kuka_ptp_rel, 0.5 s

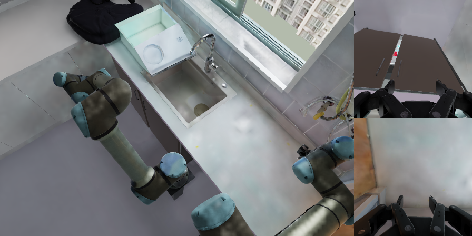R joints 82 -99 115 -116 -89 -8, 470 -141 944, 17 0 -99, 0 100 0, 60. L joints 184 -49 88 -131 -125 86, -27 898 739, 57 7 -82, -14 99 -1, 88. Camera -132 8 1928, 26 34 -91, 80 -60 0

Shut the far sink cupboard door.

R: GRIP(59.9)
L: PTP_REL {A1 0.00, A2 -0.24, A3 0.13, A4 -0.05, A5 0.00, A6 -0.01}
